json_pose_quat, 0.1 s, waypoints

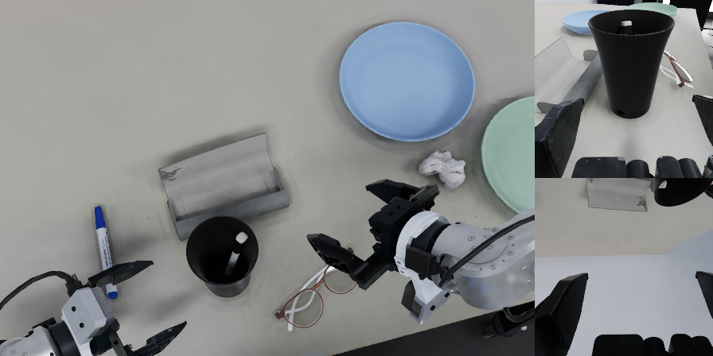R 280 -55 256, 60 46 -65, -49 86 15, 82. L 279 155 88, 31 -92 -23, -95 -32 2, 82. Camera 70 70 939, 36 -8 -93, -21 -98 0
{"right": {"position": [0.280, -0.055, 0.256], "rotation": [0.380, -0.202, 0.886, 0.170], "gripper": 0.082}, "left": {"position": [0.279, 0.155, 0.088], "rotation": [0.367, 0.639, -0.452, 0.502], "gripper": 0.082}}

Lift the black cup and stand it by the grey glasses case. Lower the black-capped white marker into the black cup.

{"right": {"position": [0.279, -0.055, 0.256], "gripper": 0.083}, "left": {"position": [0.279, 0.157, 0.090], "rotation": [0.371, 0.638, -0.451, 0.503], "gripper": 0.083}}
